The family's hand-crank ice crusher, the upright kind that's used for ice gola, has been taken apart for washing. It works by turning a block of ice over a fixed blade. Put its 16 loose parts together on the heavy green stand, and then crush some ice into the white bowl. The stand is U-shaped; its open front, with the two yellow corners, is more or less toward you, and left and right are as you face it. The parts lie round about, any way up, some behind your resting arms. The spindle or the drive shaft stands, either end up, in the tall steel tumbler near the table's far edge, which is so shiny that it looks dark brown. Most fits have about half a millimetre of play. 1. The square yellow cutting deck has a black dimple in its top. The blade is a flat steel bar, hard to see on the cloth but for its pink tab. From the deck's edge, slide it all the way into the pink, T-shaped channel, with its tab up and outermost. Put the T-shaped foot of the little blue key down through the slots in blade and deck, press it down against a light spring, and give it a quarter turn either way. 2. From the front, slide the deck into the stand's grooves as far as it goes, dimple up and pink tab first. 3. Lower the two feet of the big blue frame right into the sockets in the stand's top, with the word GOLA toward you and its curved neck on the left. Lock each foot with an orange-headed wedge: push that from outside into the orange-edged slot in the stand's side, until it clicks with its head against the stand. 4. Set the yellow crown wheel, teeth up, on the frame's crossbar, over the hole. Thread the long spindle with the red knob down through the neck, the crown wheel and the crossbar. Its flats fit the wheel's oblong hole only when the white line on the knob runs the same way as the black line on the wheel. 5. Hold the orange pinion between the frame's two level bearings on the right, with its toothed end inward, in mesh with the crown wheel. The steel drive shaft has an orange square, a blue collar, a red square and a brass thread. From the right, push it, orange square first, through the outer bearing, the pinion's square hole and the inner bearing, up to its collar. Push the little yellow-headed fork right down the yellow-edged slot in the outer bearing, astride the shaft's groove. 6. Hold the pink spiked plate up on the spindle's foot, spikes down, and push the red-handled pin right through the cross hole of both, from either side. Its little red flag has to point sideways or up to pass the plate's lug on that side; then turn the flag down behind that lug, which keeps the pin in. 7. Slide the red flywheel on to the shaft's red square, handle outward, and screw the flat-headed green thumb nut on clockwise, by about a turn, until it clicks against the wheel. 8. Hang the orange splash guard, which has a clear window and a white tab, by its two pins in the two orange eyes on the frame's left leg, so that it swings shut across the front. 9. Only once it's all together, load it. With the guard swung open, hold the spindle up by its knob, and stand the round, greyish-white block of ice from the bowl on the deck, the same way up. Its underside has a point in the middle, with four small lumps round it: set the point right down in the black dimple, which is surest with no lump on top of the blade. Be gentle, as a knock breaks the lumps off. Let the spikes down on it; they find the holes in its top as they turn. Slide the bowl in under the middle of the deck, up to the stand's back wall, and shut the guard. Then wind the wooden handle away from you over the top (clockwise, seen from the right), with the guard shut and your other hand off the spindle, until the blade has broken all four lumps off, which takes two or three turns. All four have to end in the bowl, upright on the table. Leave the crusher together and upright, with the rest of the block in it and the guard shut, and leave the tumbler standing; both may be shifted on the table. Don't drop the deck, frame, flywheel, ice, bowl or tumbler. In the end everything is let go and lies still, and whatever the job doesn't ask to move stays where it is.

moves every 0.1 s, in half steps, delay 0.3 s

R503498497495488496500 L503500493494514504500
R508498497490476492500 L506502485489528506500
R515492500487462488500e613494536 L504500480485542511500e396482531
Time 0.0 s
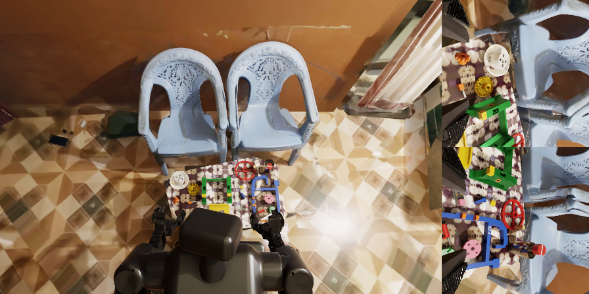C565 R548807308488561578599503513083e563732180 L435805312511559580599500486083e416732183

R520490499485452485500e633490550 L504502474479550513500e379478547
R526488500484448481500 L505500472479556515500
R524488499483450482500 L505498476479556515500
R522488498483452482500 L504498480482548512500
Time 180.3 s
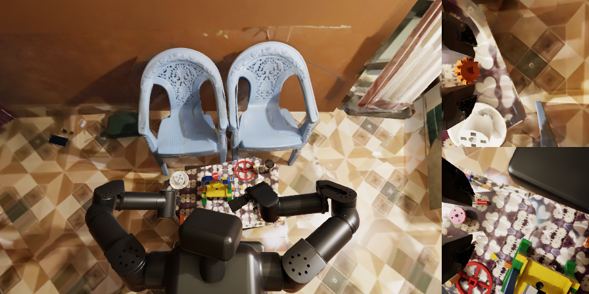C565 R536804314500600505459496591043e604709288 L428842328490597522507478597042e387720294

R597586458495536507500e535506415
R596586457495536507500
R588574465496530505500
R575564470497526503500
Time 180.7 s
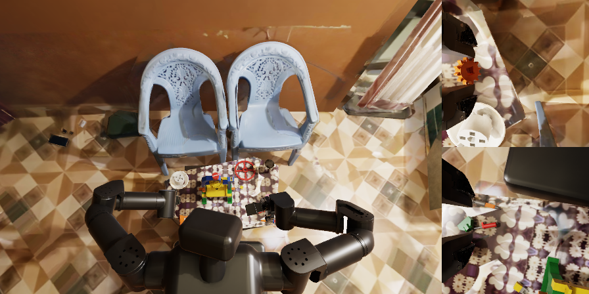C565 R555822305495600502481498598041e615713270 L428842328490597522507478597042e386720294

R554546479497518503500
R540532486499512502500
R519516497502506501500
R507506499
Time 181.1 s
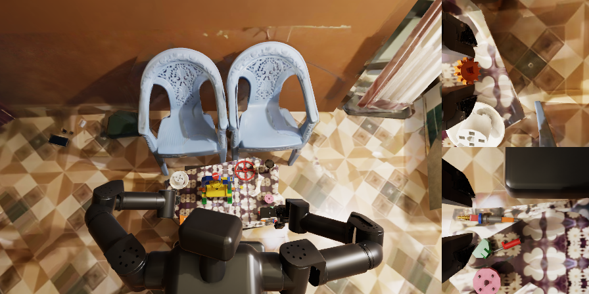C565 R570836298492600500501500600041e618712260 L428842328490597522507478597042e386720294

hold
hold
hold
R498516504
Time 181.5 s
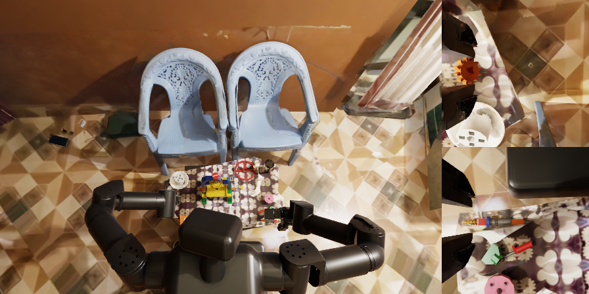C565 R574839297491600500505500600041e619712259 L428842328490597522507478597042e386720294

R496530505
R495544502499500502500
R496550500
R501540498
R502528496
R501516498
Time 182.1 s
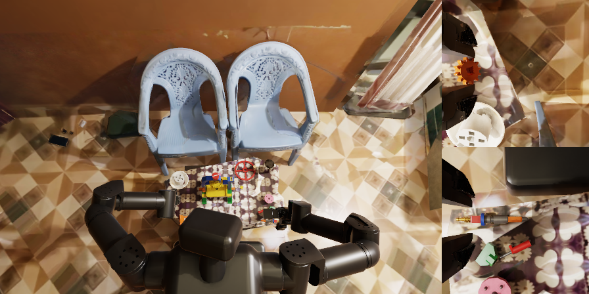C565 R573845298490600501505500600041e617715261 L428842328490597522507478597042e386720294

R499510497
R498506499499500502460
R498502499499500502460
R498500499500500500468
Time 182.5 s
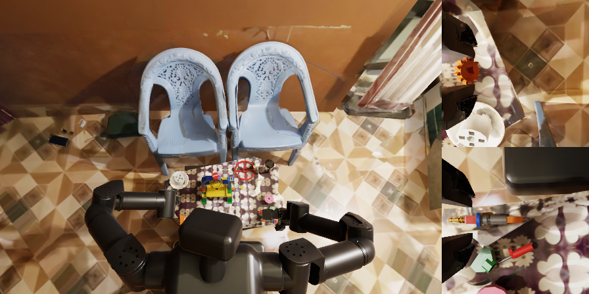C565 R573850298491600500506500600041e615718263 L428842328490597522507478597042e386720294

R499500497500500500488
R498500499500500500488
R498500499500500500488
hold
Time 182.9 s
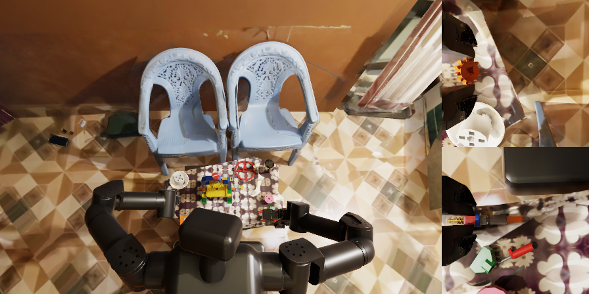C565 R573850298490600500506500600013e615718263 L428842328490597522507478597042e386720294

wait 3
R498488499
R498474499
R501464503
R502460505
R501468507
R501476507
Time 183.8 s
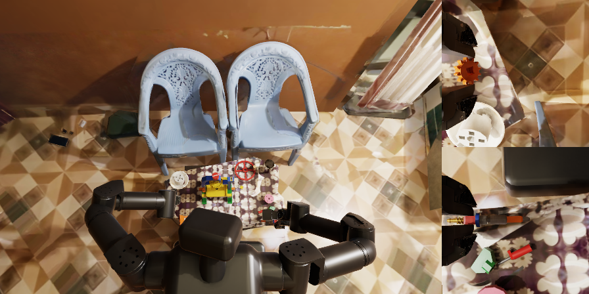C565 R573847297490600500506501600013e616717262 L428842328490597522507478597042e386720294

R502486505
R502494505
R502498505
R502498505
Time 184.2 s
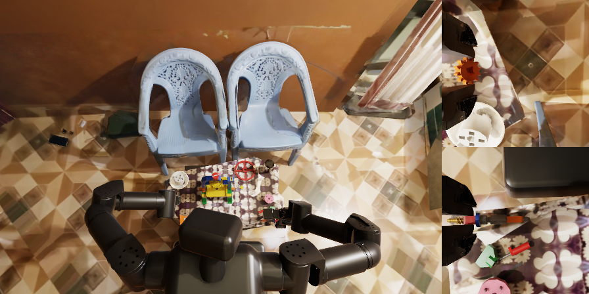C565 R573842297490599500506501600013e618714260 L428842328490597522507478597042e386720294

R502498505
R502498505
R500498504
hold
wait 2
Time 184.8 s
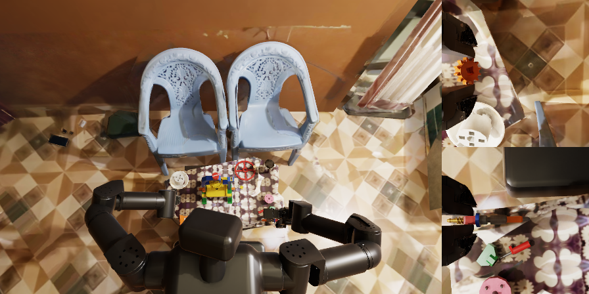C565 R573842297490600500506500600013e618713260 L428842328490597522507478597042e386720294

hold
R485480520497500501490 L523478497498502495490
R471460538494498504490 L546456493495500491490
R450436570493498506490 L574428494495500485490
R441422581491498505490 L589414493496500483490
R434414592491498507490 L596406492495500481490
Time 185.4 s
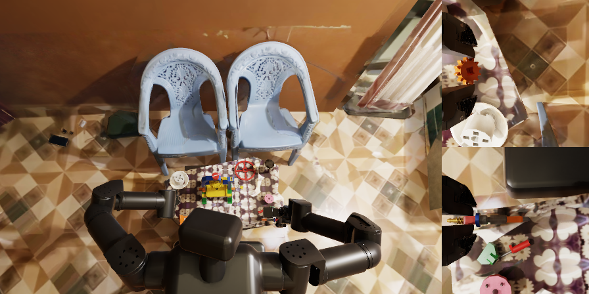C565 R571838300489599497505503600013e617713263 L432838327493598520507480598042e386718294

R437414591491498507490 L598406493495500481490
R440416592491498505490 L598404493495500481490
R441416590491498505490 L601404492495502481490
R441416590491498505490e458502565 L604404493495502481490e528480531
